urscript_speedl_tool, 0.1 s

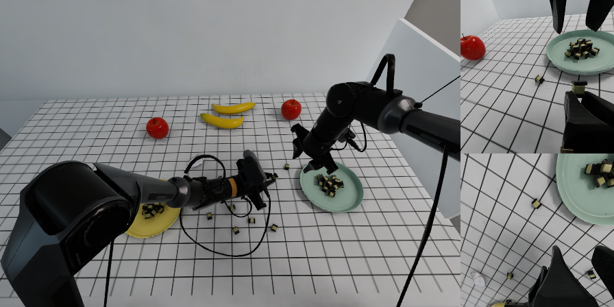R 183 457 337, -13 98 15, 50 19 -85, 40. L 100 509 314, 82 40 41, 36 19 -91, 12. Camera 583, -2 78 63, 100 3 0

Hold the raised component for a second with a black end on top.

speedl(in_tool([-0.024, 0.044, -0.064, 0.02, -0.17, 0.74]), a=5) # right
rq_move(152) # right
speedl(in_tool([0.056, 0.035, 0.123, -0.55, 0.85, -0.02]), a=5) # left
rq_move(255) # left
